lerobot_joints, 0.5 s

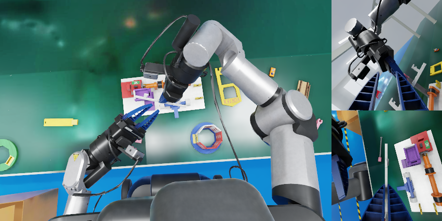R joints -68 -28 42 -74 -88 94 -113, 348 22 234, -30 43 -85, 89 -19 -41, 4. L joints 18 24 -11 -112 -45 -46 81, 308 56 298, 56 -80 22, -39 -49 -78, 33. Camera 184 21 1071, 15 -1 -99, -6 -100 0
{"right_j1.pos": -68.0, "right_j2.pos": -28.2, "right_j3.pos": 41.7, "right_j4.pos": -73.6, "right_j5.pos": -88.3, "right_j6.pos": 94.1, "right_j7.pos": -112.5, "right_grip.pos": 4, "left_j1.pos": 18.3, "left_j2.pos": 24.1, "left_j3.pos": -11.4, "left_j4.pos": -112.0, "left_j5.pos": -45.0, "left_j6.pos": -45.9, "left_j7.pos": 81.2, "left_grip.pos": 33}

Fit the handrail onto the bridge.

{"right_j1.pos": -68.0, "right_j2.pos": -28.2, "right_j3.pos": 41.7, "right_j4.pos": -73.6, "right_j5.pos": -88.3, "right_j6.pos": 94.1, "right_j7.pos": -112.5, "right_grip.pos": 0, "left_j1.pos": 14.5, "left_j2.pos": 47.2, "left_j3.pos": -7.1, "left_j4.pos": -121.5, "left_j5.pos": -62.7, "left_j6.pos": -37.2, "left_j7.pos": 66.4, "left_grip.pos": 33}
